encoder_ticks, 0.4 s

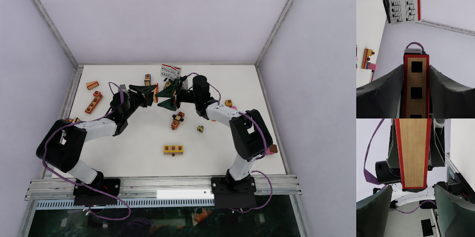R joints 26 100 58 31 -50 90, 327 24 234, 23 96 -13, -17 -9 -98, 56. L joints -28 92 40 47 4 -99, 394 51 217, 85 -52 -10, 17 9 98, 31. Camera -154 -36 928, 48 -3 -88, -2 -100 2
2341,3184,2702,2401,1477,3068,56,1733,3099,2501,2581,2098,921,31

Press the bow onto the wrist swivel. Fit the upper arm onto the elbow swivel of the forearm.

2347,3196,2714,2396,1499,3071,57,1733,3099,2501,2581,2098,922,0
